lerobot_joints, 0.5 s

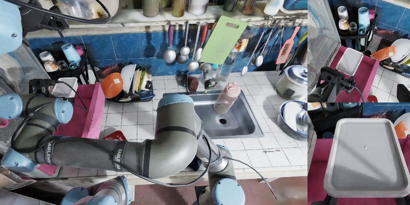R joints -7 -123 -55 -83 47 79, 413 403 349, 70 0 -71, 0 -100 0, 82. L joints -75 -69 -61 -107 96 -8, 348 284 692, 52 25 -82, 43 -90 0, 88. Camera -105 -18 934, 63 -1 -77, -4 -100 -2
{"right_j1.pos": -7.4, "right_j2.pos": -123.1, "right_j3.pos": -55.3, "right_j4.pos": -83.2, "right_j5.pos": 47.2, "right_j6.pos": 78.7, "right_grip.pos": 94, "left_j1.pos": -74.8, "left_j2.pos": -69.0, "left_j3.pos": -61.2, "left_j4.pos": -106.7, "left_j5.pos": 96.4, "left_j6.pos": -8.5, "left_grip.pos": 100}

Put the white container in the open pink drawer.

{"right_j1.pos": -7.4, "right_j2.pos": -124.6, "right_j3.pos": -62.9, "right_j4.pos": -74.2, "right_j5.pos": 47.2, "right_j6.pos": 78.8, "right_grip.pos": 48, "left_j1.pos": -74.8, "left_j2.pos": -69.0, "left_j3.pos": -61.2, "left_j4.pos": -106.7, "left_j5.pos": 96.4, "left_j6.pos": -8.5, "left_grip.pos": 100}
